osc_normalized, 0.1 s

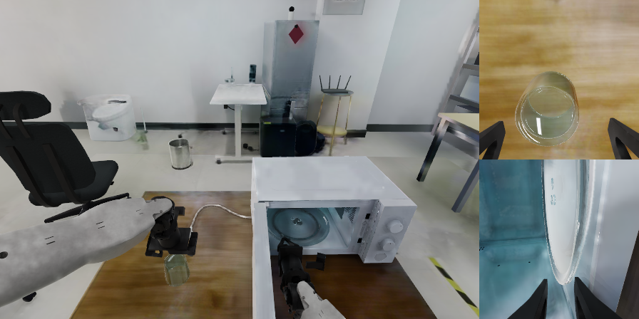R 701 -93 70, 98 -1 -20, -20 0 -98, 23. L 637 247 106, 25 -1 -97, -2 -100 1, 90. Base. Camera 148 60 692, 88 -1 -48, -1 -100 0

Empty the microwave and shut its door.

[0.000, 0.000, -0.004, 0.000, 0.000, 0.000, 0.49, -0.010, 0.007, 0.007, 0.013, 0.007, -0.004, -1.00, 0.000, 0.000, 0.000]
